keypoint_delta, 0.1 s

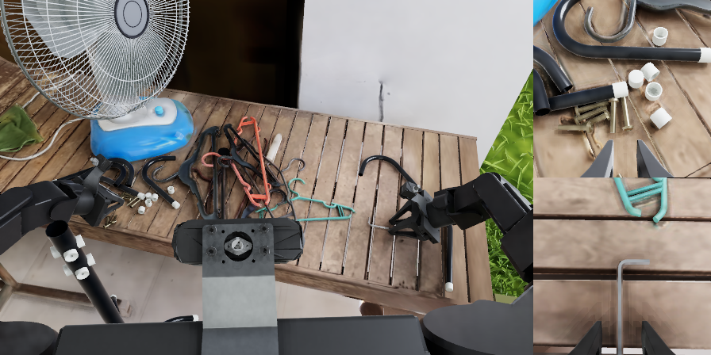R 284 789 565, -70 69 19, 24 -2 97, 25. L -339 751 609, 44 70 57, 77 4 -64, 14. Camera 802, 0 74 67, 100 0 0

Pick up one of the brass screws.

R500502498498500493500500502 L500512498502500497493503501
